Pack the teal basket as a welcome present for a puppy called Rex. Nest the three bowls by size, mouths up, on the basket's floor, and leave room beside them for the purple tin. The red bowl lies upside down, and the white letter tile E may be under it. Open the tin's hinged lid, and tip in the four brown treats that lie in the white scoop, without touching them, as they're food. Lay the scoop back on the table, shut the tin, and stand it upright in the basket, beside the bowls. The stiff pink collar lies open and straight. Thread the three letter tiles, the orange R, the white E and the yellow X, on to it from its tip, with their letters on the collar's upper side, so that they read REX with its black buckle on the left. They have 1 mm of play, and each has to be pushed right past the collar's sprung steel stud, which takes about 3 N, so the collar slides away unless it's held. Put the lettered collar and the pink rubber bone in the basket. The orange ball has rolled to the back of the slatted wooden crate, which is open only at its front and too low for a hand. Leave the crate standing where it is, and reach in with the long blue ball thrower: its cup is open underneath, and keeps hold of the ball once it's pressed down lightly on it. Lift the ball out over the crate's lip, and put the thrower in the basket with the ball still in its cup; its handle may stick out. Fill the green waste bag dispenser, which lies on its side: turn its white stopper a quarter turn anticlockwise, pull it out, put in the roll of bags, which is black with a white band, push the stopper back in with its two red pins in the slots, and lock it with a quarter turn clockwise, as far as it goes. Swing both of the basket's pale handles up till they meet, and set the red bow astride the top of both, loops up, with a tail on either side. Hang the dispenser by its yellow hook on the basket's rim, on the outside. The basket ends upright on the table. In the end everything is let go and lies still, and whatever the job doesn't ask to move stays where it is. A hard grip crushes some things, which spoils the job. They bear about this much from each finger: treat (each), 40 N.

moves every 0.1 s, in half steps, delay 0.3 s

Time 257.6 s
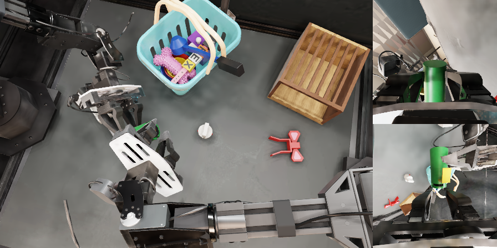C573 R482635292505562578442438553039 L467643286535527411451424457038

hold
R517486504
R532476505
R548476512488496492500
R553484517478492486500
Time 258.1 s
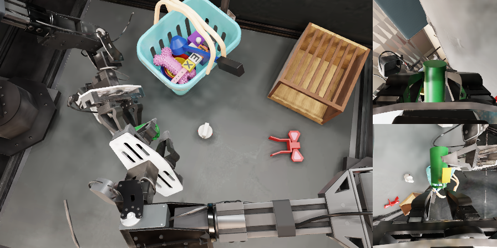C573 R483635292505562578442438552039 L467643286535527411451424457038

R566508530457484471500
R576530538439478456500
R569530532431468464500
R562528519429464475500
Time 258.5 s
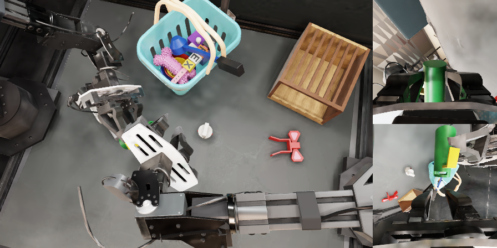C573 R491633295507570571433451556039 L467643286535527411451424457038

R546518502429456493494
R537516490429450502494
R528524486436456506500
R524534487444462508500
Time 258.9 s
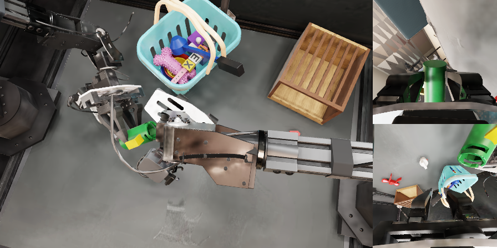C573 R502637301511592538414489549037 L467643286535527411451424457038

R519552485458472505500
R515560486470480505500
R509586484482490502500
R505610485488496501500
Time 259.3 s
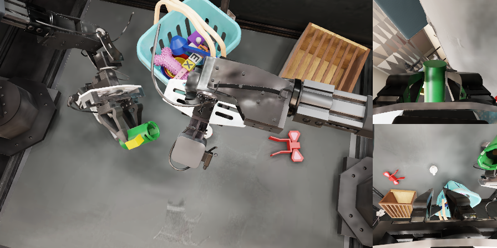C573 R506642301502600508404499528034 L467643286535527411451424457038

R503606487493498497500
R506588488493498497500
R506556490495498497500
R508534490495500497500
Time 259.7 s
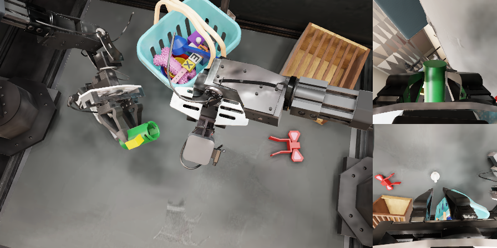C573 R506656301499600502403498524034 L467643286535527411451424457038

R508522490495500495500
R508518490495500495500
R506516490
R506514490
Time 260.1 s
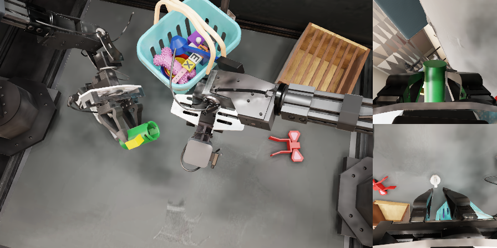C573 R506661301499600502403498523034 L467643286535527411451424457038

R506512492
R505508495
R503504497
R501502496
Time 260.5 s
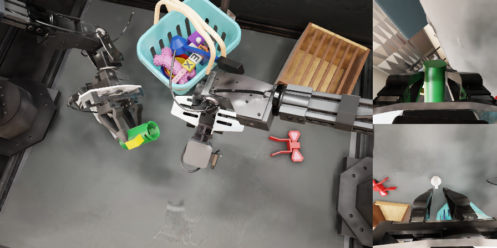C573 R507663300500600501403499524034 L467643286535527411451424457038

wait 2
R502514500
R502526502
R500532502
R498532502
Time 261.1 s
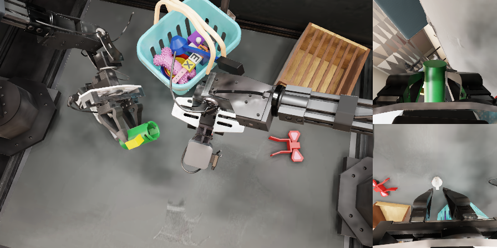C573 R508664299501600500403501523034 L467643286535527411451424457038

R498532502
R498532502
R500520502
R498508502
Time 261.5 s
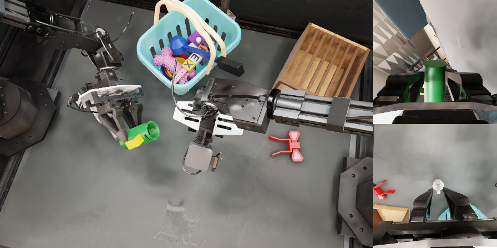C573 R508670299501600500403501523034 L467643286535527411451424457038

hold
hold
hold
hold
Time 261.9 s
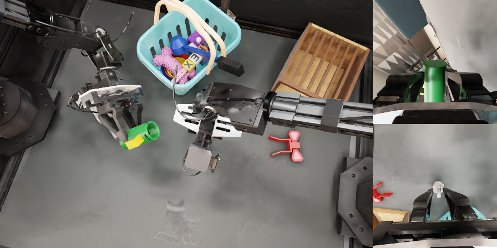C573 R508672299501600500403501523034 L467643286535527411451424457038

R500500502500502500466
R498498502500500502466
R498498502500500502481
R500498502500500500491
R500498500500500500491
R500498500500500500491
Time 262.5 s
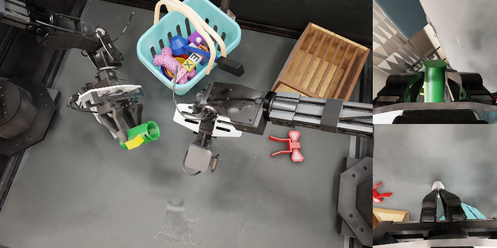C573 R507672300500600500403500523009 L467643286535527411451424457038

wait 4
R498468498500502502491
R495436497499502504491
R472392484489510523491
R449360473481520541491
R442340468473524553491
R443336464472522558491
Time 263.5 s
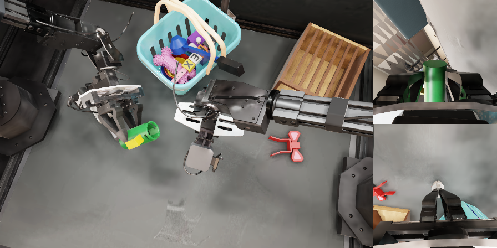C573 R508665298498600497403499525010 L467643286535527411451424457038

R445350467471524562491
R446366469471524564491
R452406478471530564491
R457436491471536562491
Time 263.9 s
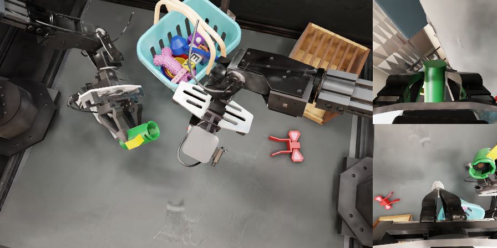C573 R498640292466592483412475541010 L467643286535527411451424457038

R465468510475542555491
R470484523478546546491
R471506515486532528491
R466516502491518514491
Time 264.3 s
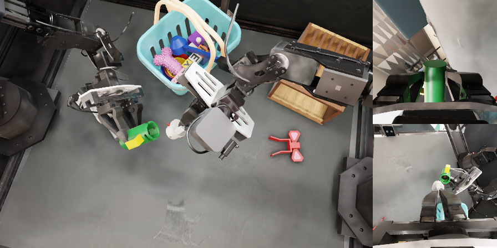C573 R491628290431570480435454561010 L467643286535527411451424457038

R475516491495508503491
R483516487
R490510484
R493508487
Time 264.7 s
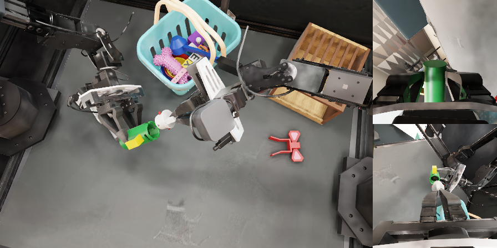C573 R487628294420559488452450572010 L467643286535527411451424457038

R493506489
R493508487
R494506491
R497502495
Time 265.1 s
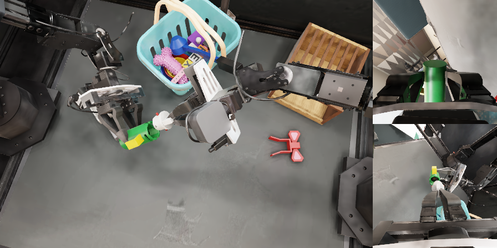C573 R487629293421560488452450572010 L467643286535527411451424457038

hold
hold
hold
R499496496502502502491
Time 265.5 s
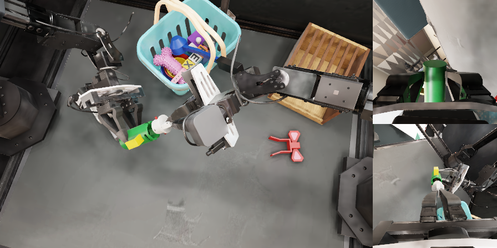C573 R486630292421560487451451572010 L467643286535527411451424457038

R497496488504504499491
R500496490
R503498493
R506492501
R507494503
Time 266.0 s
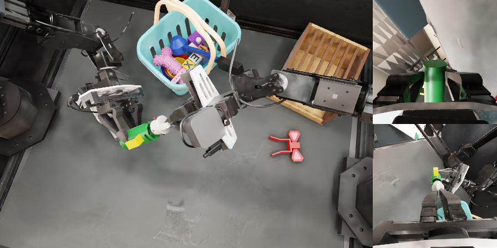C573 R485630290421561489452451573010 L467643286535527411451424457038

R506492501
R506494501
R502494502
R503496503
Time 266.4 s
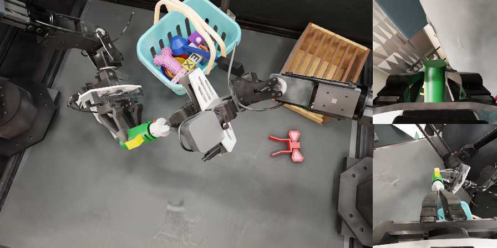C573 R485630290421561489452451573010 L467643286535527411451424457038

hold
hold
hold
hold
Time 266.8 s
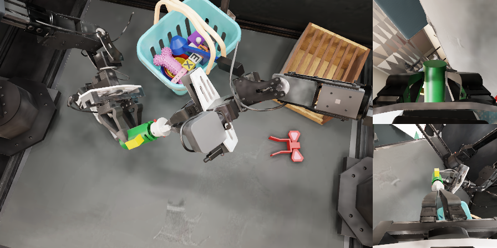C573 R486629290421560489452450572010 L467643286535527411451424457038

R498502502
R499502504500502500491
R499502504
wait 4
L505498503502500498490
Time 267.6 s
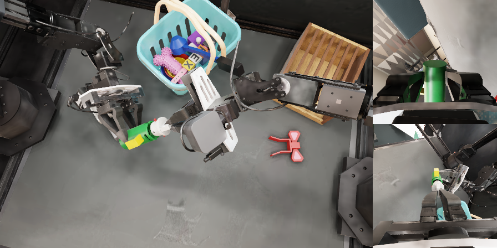C573 R486629290421560490453450573010 L467643286535527411451424457038

L509494504
L514492507503500495490
L516490507503500493490
L512492506
L507496503
L505498503
L502496502
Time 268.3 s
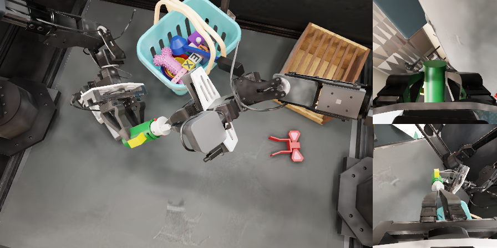C573 R486629290421560490453450573010 L469642287536527411449426457038

L502498502
L502498502
L502496502
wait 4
R490502500
R478502501502498500491
R472506502503498497491
R471508498
R484506500503498497491
R496504499
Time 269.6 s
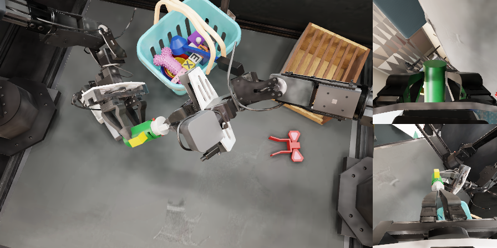C573 R484631291422561490452451573010 L470642287536527411448426456038

hold
hold
hold
hold
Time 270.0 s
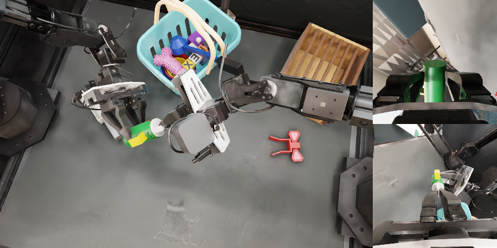C573 R482632290422562490451451572010 L469642287536528411448427456038

hold
R498502500483514498491
R498502500464528496491
R498500500441546495491
R498500498428556491491
R498502502422562491491
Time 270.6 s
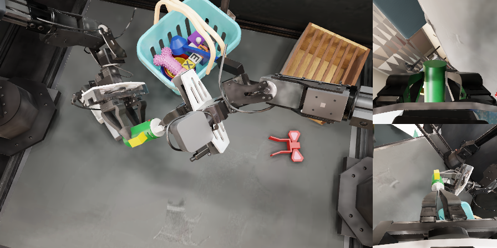C573 R482632290422562490457459580010 L469642287536528411448427456038

R498502500422562491491
R498502500422562491491
R500502502420562491491
R498502500422562491491
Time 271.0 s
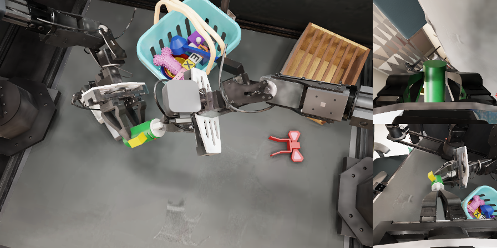C573 R482631290422562490492506600010 L469642287536528411448427457038

R498504502422562491491
R498502500441548493491
R498502502458534495491
R504498501479518499491
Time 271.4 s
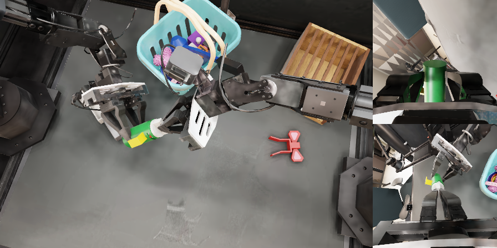C573 R482631290421561490532554578010 L469642287535527411448427457038

R509494502494506499491
R508494500
R508496500
R506496501 L500504502
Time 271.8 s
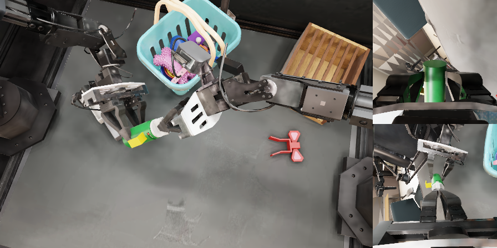C573 R482631290421561491543565562010 L469642287536527411448426457038

R506496501
R506496499 L498504500
R504498501
R504498501
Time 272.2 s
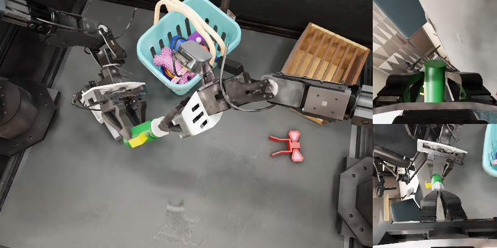C573 R482631290421561491544565562010 L470641287536527411448426457038

R502496500 L498504500
R502496500 L498504500
L496504501
L496504501
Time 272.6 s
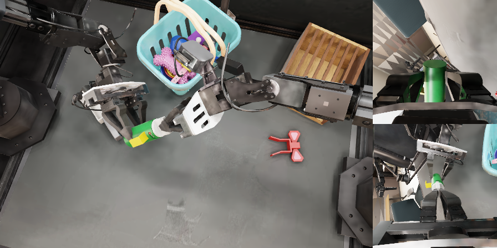C573 R483630290421561491544565562010 L470641287537527411448426456038

L495504497
L498502498
L498502498
L498502498
L498504498
L498502498
hold
L498502498500500502523
L498502498500502502523
L498502498500500500519
R497500505
R497500503 L501498496
R497500503 L502498498
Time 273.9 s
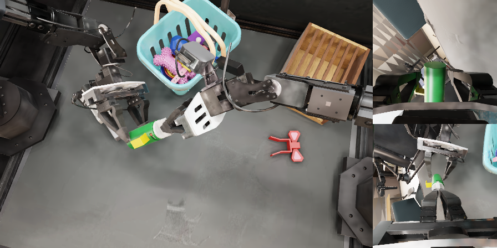C573 R483630290422561490544566561010 L469642288536528411448427456059

R497498503
L492494512
L486488530
R498468500 L479482554
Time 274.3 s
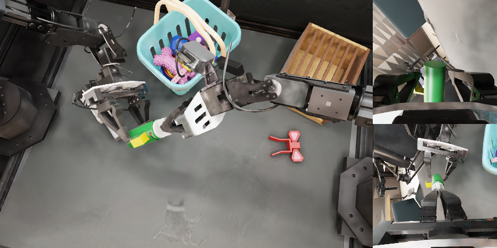C573 R483630290421561491544566561010 L470642288537528411448427456059

R496434501 L473476570
R498386498 L477478561
R498354500 L486482548
R503350505502502500491 L493488524
